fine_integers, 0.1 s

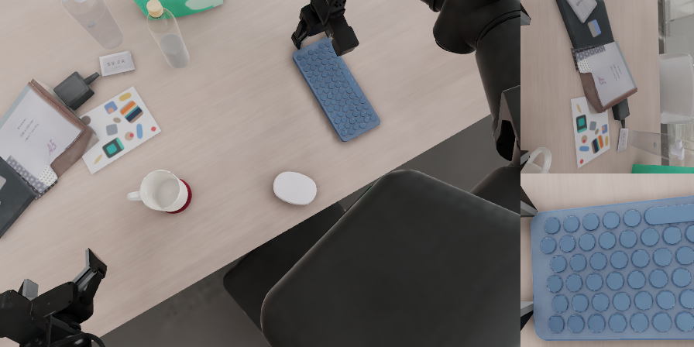R 443 -409 9, 1 0 -100, 30 95 0, 79. L 357 332 207, 79 -19 -58, -25 -97 -2, 107. Camera 158 31 833, 13 -11 -99, -66 -75 0
44253,-40925,887,4744,30926,32,7908,35723,33218,20719,26793,-3549,13946,10651

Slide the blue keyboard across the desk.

41026,-42044,519,5506,30902,-20,7844,35723,33218,20719,26793,-3549,13946,10660
